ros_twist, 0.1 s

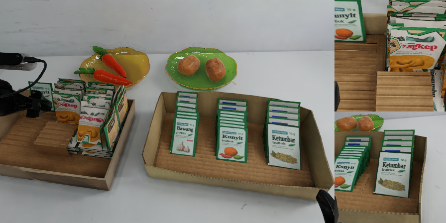R 178 -280 140, 96 7 -27, 5 -100 -8, 100. L 398 343 160, 64 -12 -76, -16 -99 2, 88. Camera 6 22 530, 70 1 -72, -1 -100 -2

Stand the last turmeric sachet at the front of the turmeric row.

right_twist: {linear: {x: 0.000, y: 0.000, z: 0.000}, angular: {x: 0.00, y: 0.00, z: 0.00}}
right_gripper: {position: 0.100}
left_twist: {linear: {x: 0.216, y: 0.185, z: -0.088}, angular: {x: -0.02, y: -0.10, z: 0.00}}
left_gripper: {position: 0.089}
